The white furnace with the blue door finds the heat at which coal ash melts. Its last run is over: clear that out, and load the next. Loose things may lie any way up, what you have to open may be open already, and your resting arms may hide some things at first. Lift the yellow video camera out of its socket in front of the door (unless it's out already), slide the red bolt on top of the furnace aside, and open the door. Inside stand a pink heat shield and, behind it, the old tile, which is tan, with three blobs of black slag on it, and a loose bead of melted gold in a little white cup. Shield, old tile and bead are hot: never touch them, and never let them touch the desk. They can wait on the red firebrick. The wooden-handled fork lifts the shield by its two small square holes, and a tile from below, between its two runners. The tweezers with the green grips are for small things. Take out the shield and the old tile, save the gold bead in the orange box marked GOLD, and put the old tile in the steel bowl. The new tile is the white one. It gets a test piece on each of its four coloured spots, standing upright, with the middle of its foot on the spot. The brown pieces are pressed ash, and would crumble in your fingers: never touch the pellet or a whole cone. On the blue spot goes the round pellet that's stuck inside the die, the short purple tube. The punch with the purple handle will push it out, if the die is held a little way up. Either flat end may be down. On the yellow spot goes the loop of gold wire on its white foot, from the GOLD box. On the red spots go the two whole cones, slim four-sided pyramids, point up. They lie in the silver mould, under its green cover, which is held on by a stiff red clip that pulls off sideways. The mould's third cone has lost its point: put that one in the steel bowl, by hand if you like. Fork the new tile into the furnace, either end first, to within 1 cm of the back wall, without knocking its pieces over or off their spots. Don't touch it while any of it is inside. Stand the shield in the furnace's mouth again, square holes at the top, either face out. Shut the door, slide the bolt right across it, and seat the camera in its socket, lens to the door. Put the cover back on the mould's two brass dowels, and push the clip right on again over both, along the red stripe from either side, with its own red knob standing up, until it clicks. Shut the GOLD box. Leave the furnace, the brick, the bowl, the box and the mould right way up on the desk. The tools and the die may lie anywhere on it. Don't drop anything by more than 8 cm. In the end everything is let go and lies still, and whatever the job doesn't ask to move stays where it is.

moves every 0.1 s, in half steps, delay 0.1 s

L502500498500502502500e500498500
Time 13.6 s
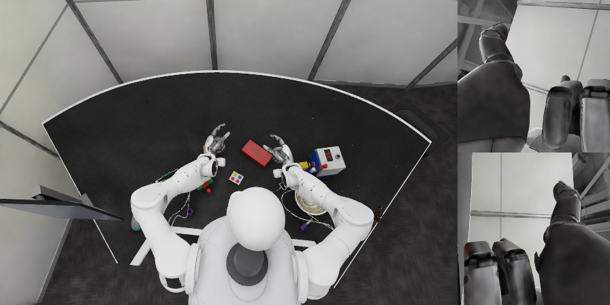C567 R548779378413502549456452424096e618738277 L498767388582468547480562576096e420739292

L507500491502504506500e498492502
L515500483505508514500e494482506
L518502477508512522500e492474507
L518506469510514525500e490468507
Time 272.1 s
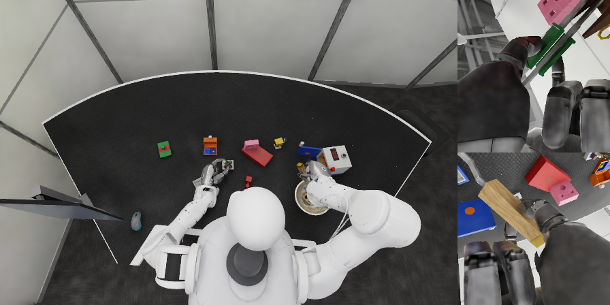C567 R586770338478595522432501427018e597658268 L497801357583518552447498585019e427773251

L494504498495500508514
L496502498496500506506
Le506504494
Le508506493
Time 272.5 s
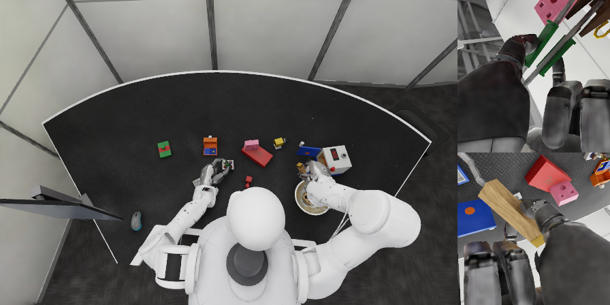C567 R586770338478595522432501427018e597658268 L496802357582523552447498585028e425772251

hold
L498488500
L498478498
L496474498
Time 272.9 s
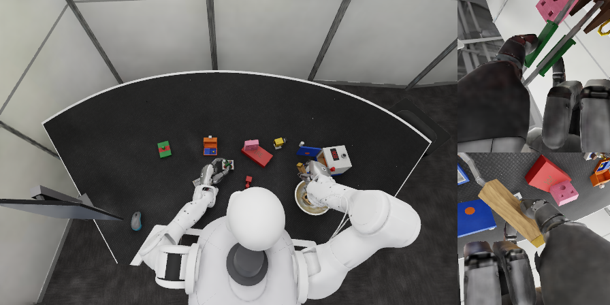C567 R586770338478595522432501427018e597658268 L496800357582522552447498585028e425772250

L496474498
L496474498
L496474496
L496474496
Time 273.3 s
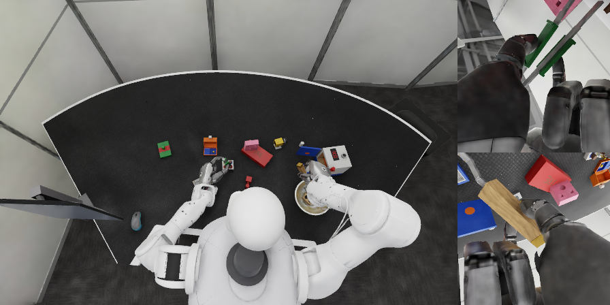C567 R586770338478595522432501427018e597658268 L496794357582522552447498585028e422770249

L498478498
L498490500e503504492
Le507506491
hold
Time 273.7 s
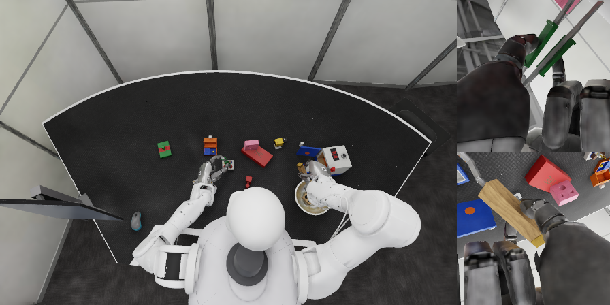C567 R586770338478595522432501427018e597658268 L495790356582523552447498585028e421770248

hold
hold
L502500500500502500500e502502500
L508496501500506502500e504502500
L516488503498510504500e506504502
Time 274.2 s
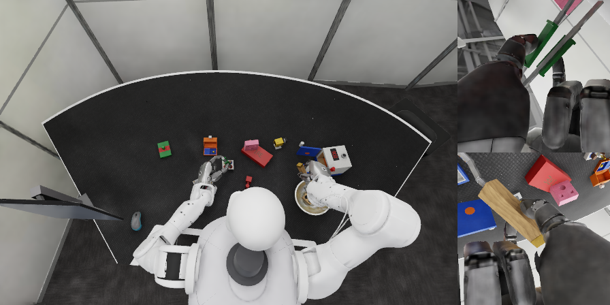C567 R586770338478595522432501427018e597658268 L496790356583523550449497586028e422770248

L522482504496512506500e508506503
L524480504497514510500e512506503
L527478506497516514500e514508505
L523480506495516518500e515508507
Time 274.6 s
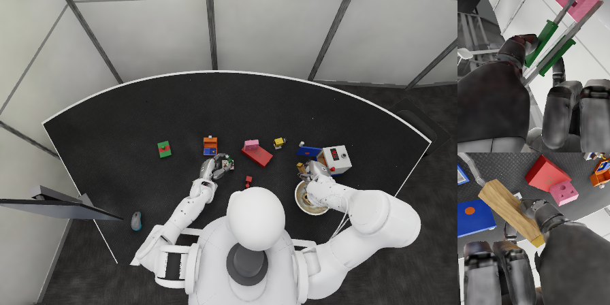C567 R586770338478595522432501427018e597658268 L500787357586530542457496590028e423771249

L514482505494516523500e515508507
L506486506494514527500e517508507
L497490508492510531500e519508507
L485492509490506533500e521508507
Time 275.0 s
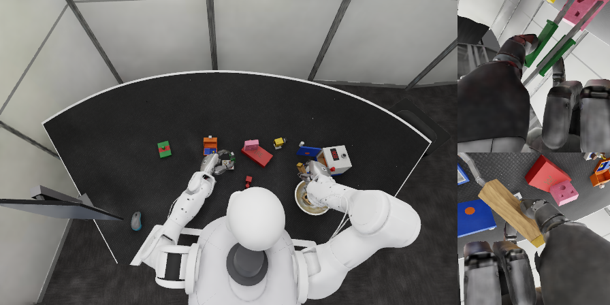C567 R586770338478595522432501427018e597658268 L502783358581551529469494595028e427773250

L471496510490502535500e519508507
L459500509491500537500e519508507
L450502508489496537500e519506507
L442502508488492535500e519506507
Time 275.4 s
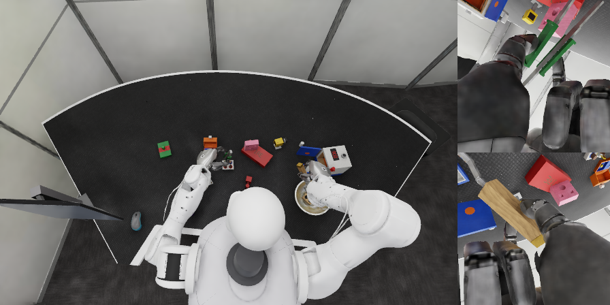C567 R586770338478595522432501427018e597658268 L495783360566571525471493596028e431774251

L438502504488490531500e516506505
L438500502488488529500e514504505
L442500500490488525500e512504505
L450498498491490521500e510504503
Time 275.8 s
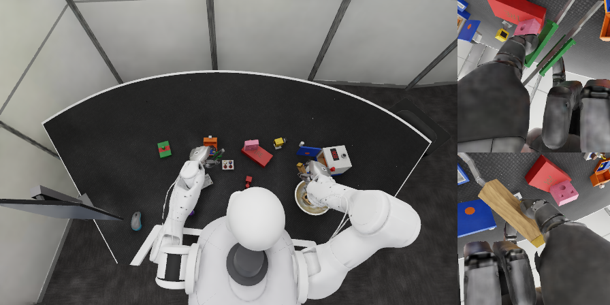C567 R586770338478595522432501427018e597658268 L481784361544587522464494593028e434775253

L462498497493492515500e508502503
L478498500497496508500e504502502
L492500501e502500500
hold
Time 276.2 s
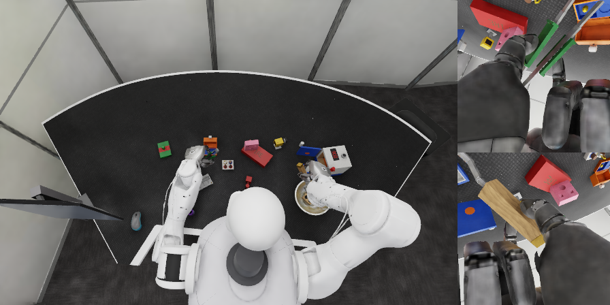C567 R586770338478595522432501427018e597658268 L475784361536591521462494592028e435776253

hold
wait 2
L502506500498502502500e496498504
L508524505495508510500e485490519
L513546509490514523500e473480536
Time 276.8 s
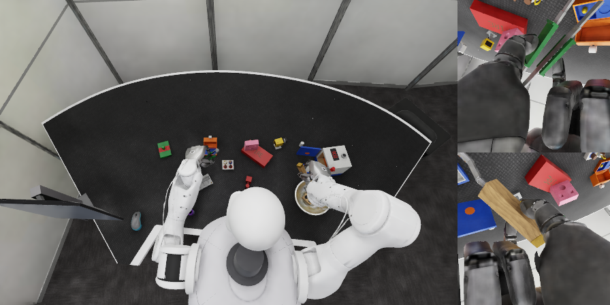C567 R586770338478595522432501427018e597658268 L476785361535592519463494593028e434775255

L501564510484518535500e461470549
L475580512481518545500e454458555
L439588512480514552500e450450556
L399584511480508556500e447444550
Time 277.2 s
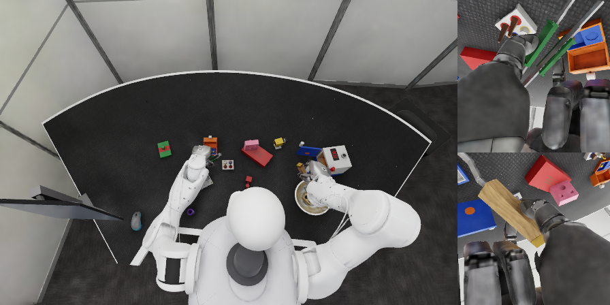C567 R586770338478595522432501427018e597658268 L473801363509600504476498597028e426768264

L364572510480502558500e449440544
L344554507482498553500e454442535
L344534503483494547500e460448525
L372516499489492537500e471460516
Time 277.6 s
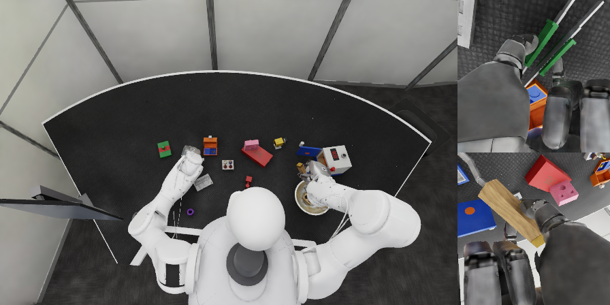C567 R586770338478595522432501427018e597658268 L445815364469594489477504597028e416756273

L418506498494494523500e482476507
L468500500499498508500e492490503
L496500500
hold
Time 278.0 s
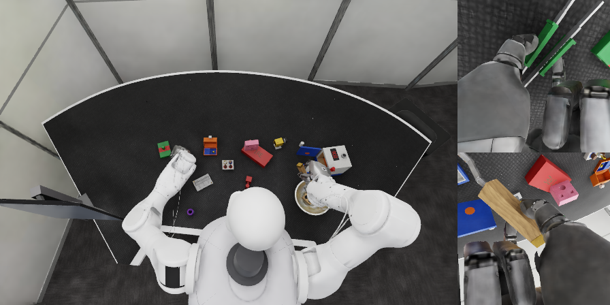C567 R586770338478595522432501427018e597658268 L430817364456589484474505596028e413751275

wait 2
L498504498
L498508498
L498512498
L500514500e496488506
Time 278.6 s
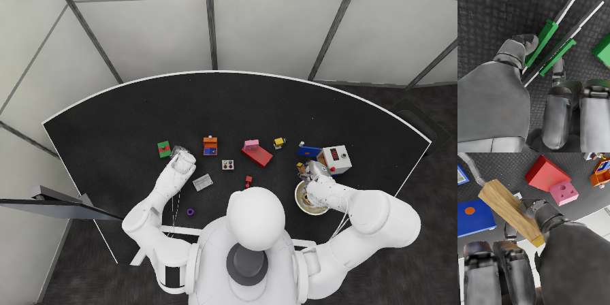C567 R586770338478595522432501427018e597658268 L430818364457589484474504596028e413751275

L500514500e495488508
L496510502
L500510500
L502506500
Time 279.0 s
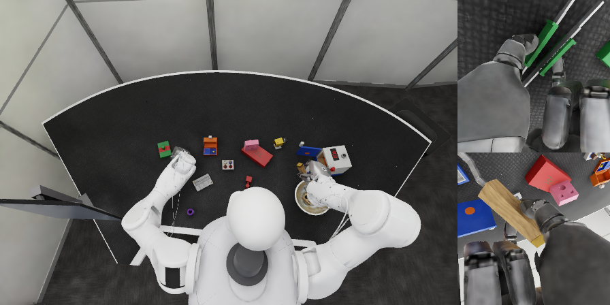C567 R586770338478595522432501427018e597658268 L430821364457589484474505596028e413750276

hold
hold
L500502500500500498519
L500502500500500498519
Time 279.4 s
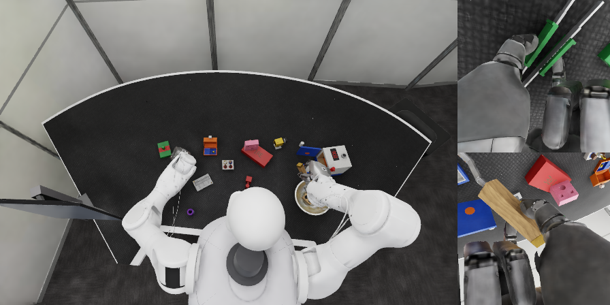C567 R586770338478595522432501427018e597658268 L430821364457589484474505596038e413750276

L500500500500500500508
hold
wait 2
L502488500
L504476502
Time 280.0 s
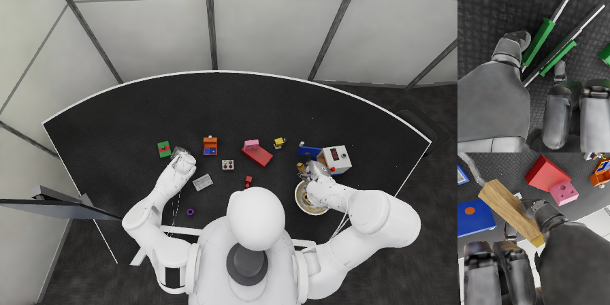C567 R586770338478595522432501427018e597658268 L431820364457589484474505596046e413750276

L504472504
L506472504
L506474504e492484507
L504474504e492484507
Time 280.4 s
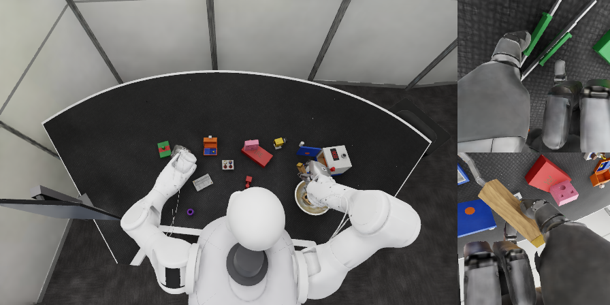C567 R586770338478595522432501427018e597658268 L432815364457589484474505596046e412749276

L500482502
L500494500
hold
hold
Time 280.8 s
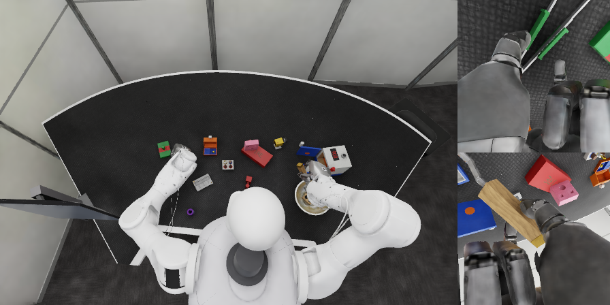C567 R586770338478595522432501427018e597658268 L432813364457589484474505596046e411747277

hold
L506498504e502500502
L519496511504506498500e503496508
L540492521506514498500e505492514
L556484530508520497500e510486523
L575478537512526495500e510480529
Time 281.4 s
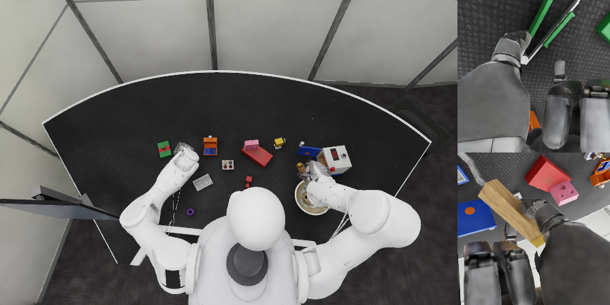C567 R586770338478595522432501427018e597658268 L438811367457590489481502598046e412746280

L585474538512530495500e512474533
L593470539514536495500e515470537
L599466537514540497500e517462539
L596466531514542501500e519456541
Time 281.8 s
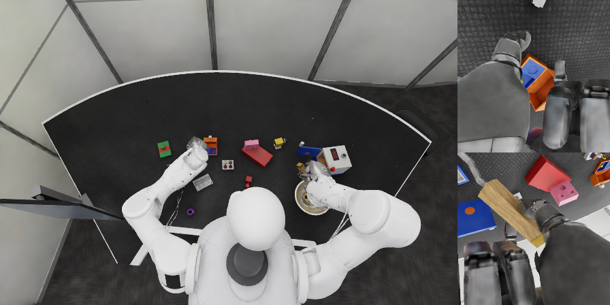C567 R586770338478595522432501427018e597658268 L456806375460591508505493600046e415740287

L594462527514544501500e519450541
L584462522512546505500e519444539
L573464517511546509500e519440535
L559468512509546511500e518436531
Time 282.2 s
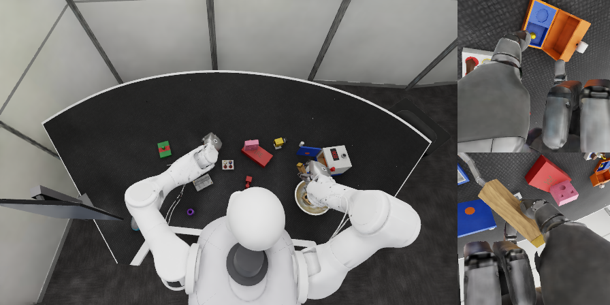C567 R586770338478595522432501427018e597658268 L475799380464589529538485591046e418729295

L543470507509544513500e516430527
L524472504507540516500e516430521
L510474503505538518500e515430515
L494476504503534520500e513432509
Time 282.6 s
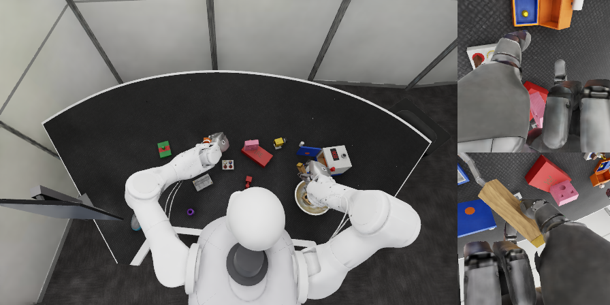C567 R586770338478595522432501427018e597658268 L482794381466583545566487574046e422715300

L480476503503530520500e512436505
L472476504501526518500e510438501
L466478504501520518500e510446497
L466480502501516516500e508454495
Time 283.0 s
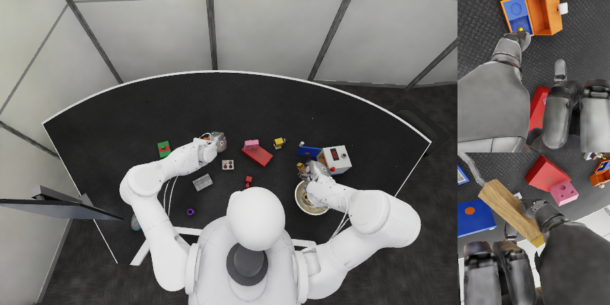C567 R586770338478595522432501427018e597658268 L477789382465577553581496558046e424701301

L470482502499512512500e506464496
L478486502501508510500e504474496
L486492501500506506500e502484498
L496496500e502494500
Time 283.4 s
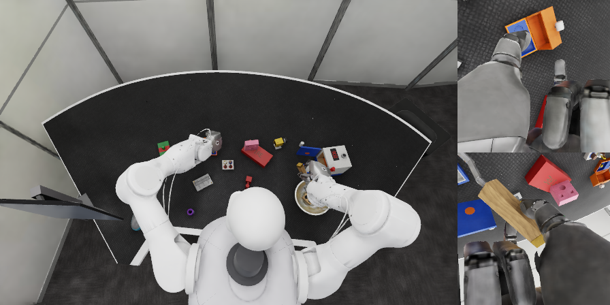C567 R586770338478595522432501427018e597658268 L471786382463574556585503552046e425694300

hold
hold
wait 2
L498508506e504504504
L491524521500506502500e517512513
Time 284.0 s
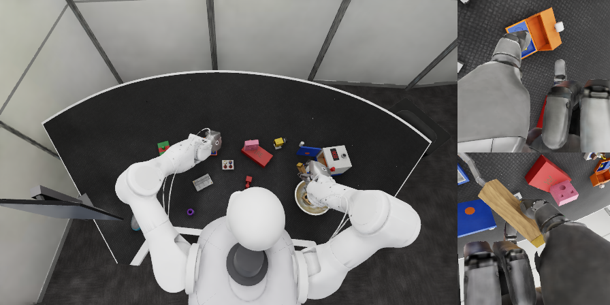C567 R586770338478595522432501427018e597658268 L471786383463574556586504551046e426694301

L486544535500514504500e534522522
L485556545502522504500e546532529
L489558549502528506500e554542530
L499550546503532508500e558546526
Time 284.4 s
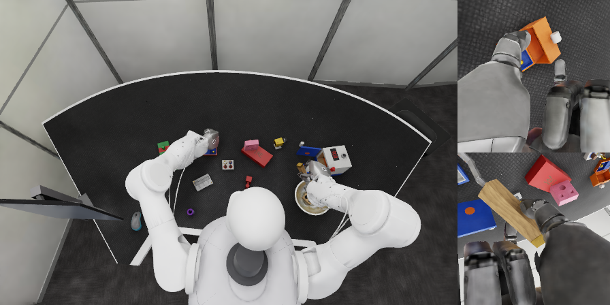C567 R586770338478595522432501427018e597658268 L468796393470572562592506538046e435701306

L511540537503536508500e560548522
L520530529503536508500e553544516
L526520520502530506500e543536511
L521510509500518502500e526522504
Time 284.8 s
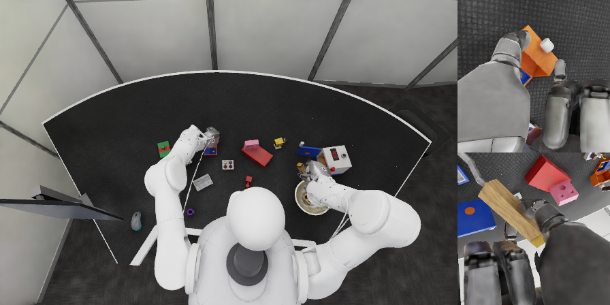C567 R586770338478595522432501427018e597658268 L470802399482570569598510516046e444708309

L508504501500506500500e510508501
hold
hold
hold
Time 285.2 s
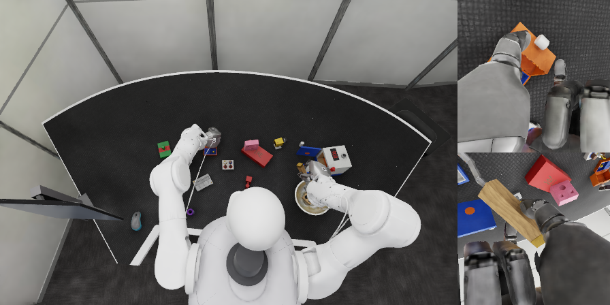C567 R586770338478595522432501427018e597658268 L472803400485570570599511511046e447711310

hold
L500510506500500500485
L499522510500500500485
L500518502500502500494
L500518504
